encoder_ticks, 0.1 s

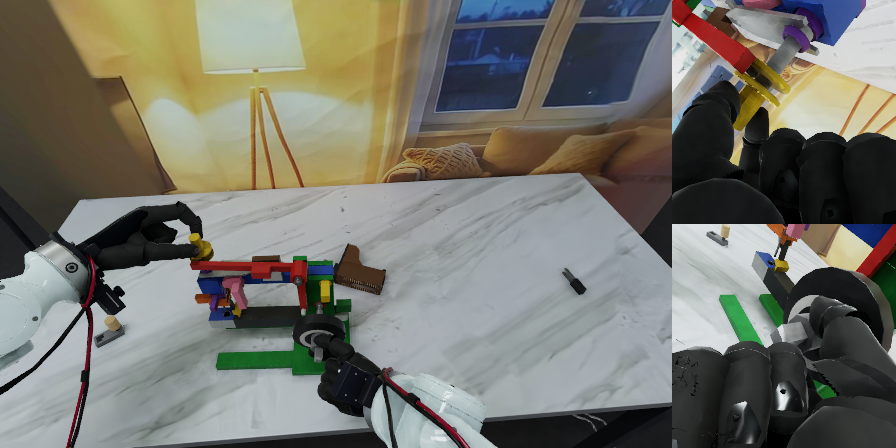R joints -100 -68 53 -121 80 17 -53, 357 23 161, 87 48 10, 2 -24 97, 22, tips 17 -129 201, 26 -146 198, -1 -111 118, 8 -116 107, 22 -114 97. L joints -129 8 155 -108 -19 -14 13, 461 200 305, 1 -97 -23, 99 3 -10, 16, tips -8 144 195, 0 156 186, -10 125 107, -2 127 93, 8 125 80. Camera 77 -4 704, 72 -1 -70, -4 -100 -2
909,1272,2652,669,2956,2243,1443,22,17,-129,201,26,-146,198,-1,-111,118,8,-116,107,22,-114,97,577,2135,3807,814,1832,1894,2201,16,-8,144,195,0,156,186,-10,125,107,-2,127,93,8,125,80

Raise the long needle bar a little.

910,1272,2653,669,2958,2244,1443,0,16,-129,201,26,-147,198,-1,-111,118,8,-116,107,22,-114,97,577,2135,3808,814,1832,1894,2201,0,-8,144,195,-1,157,187,-10,125,107,-2,127,93,8,125,80
